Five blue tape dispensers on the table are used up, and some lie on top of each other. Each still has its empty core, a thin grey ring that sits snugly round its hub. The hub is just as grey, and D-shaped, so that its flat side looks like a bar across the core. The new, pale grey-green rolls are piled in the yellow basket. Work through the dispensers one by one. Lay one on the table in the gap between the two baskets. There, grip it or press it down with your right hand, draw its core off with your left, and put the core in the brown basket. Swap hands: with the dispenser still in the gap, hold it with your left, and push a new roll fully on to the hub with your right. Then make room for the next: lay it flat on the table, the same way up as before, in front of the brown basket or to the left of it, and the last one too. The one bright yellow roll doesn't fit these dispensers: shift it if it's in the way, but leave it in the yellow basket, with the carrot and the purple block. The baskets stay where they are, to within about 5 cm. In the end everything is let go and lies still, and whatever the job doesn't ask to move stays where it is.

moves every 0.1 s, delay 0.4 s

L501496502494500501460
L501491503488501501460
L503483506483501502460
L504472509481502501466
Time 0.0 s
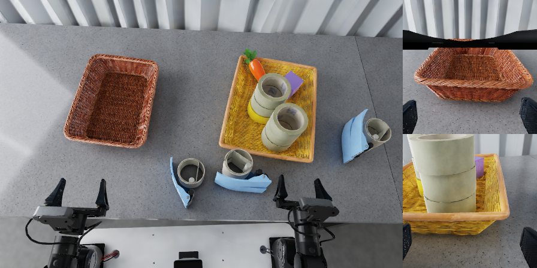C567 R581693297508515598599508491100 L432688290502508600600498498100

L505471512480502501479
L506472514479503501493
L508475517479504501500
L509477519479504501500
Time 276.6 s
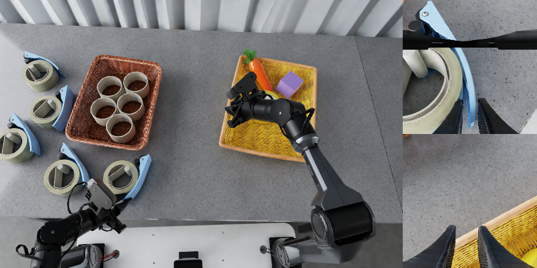C567 R531685349452574547569499572020 L457707282551565556574498433015

L499491499
L499495501
L499497502
L498497503
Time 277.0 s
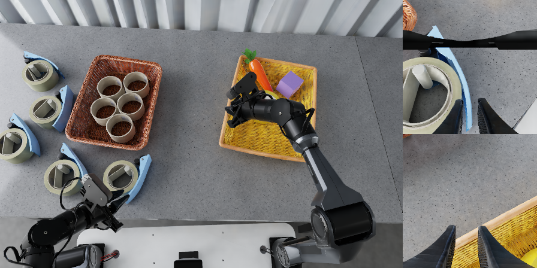C567 R531685349452574547569499572020 L458696282552566554574497433015

L498497503
L498497503
L499498502
L499499502
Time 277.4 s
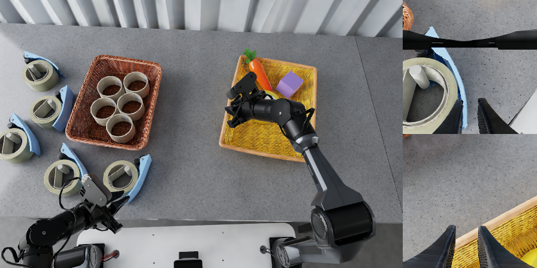C567 R531685349452574547569499572020 L458695281553566553573496432015

L499499502
L499499502
hold
hold
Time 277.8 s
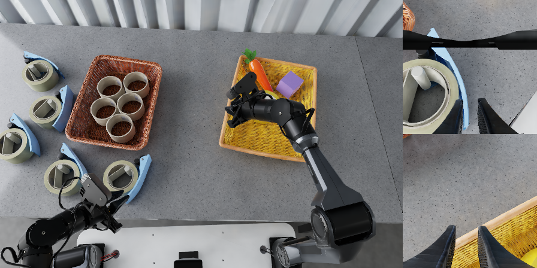C567 R531685349452574547569499572020 L458695282552566554574497432015

hold
hold
hold
hold
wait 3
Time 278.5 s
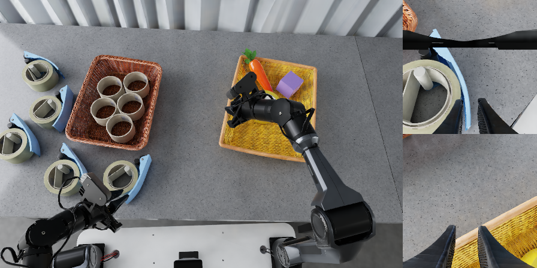C567 R531685349452574547569499572020 L458695282552566555574498433015

hold
hold
hold
hold
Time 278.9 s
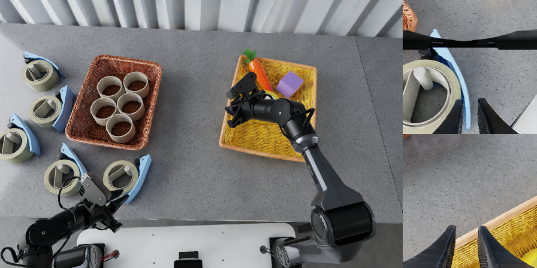C567 R531685349452574547569499572020 L458695282552566555574498433015

hold
hold
hold
hold
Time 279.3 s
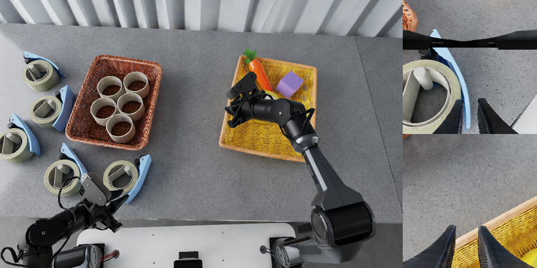C567 R531685349452574547569499572020 L458695282552566555574498433015

done
